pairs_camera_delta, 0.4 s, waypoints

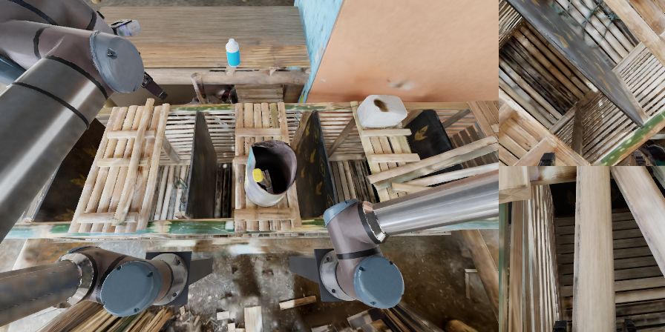R 898 122 791, -38 34 86, 11 -90 41, 46. L -271 -223 561, 21 19 96, -72 -63 29, 61. Camera 774, 1 -41 -91

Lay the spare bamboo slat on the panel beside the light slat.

R: position x=+0 y=-1 z=-3 rotation rx=+0.0 ry=-0.1 rz=+0.0 grip=-46 | L: position x=+0 y=+0 z=+0 grip=+1
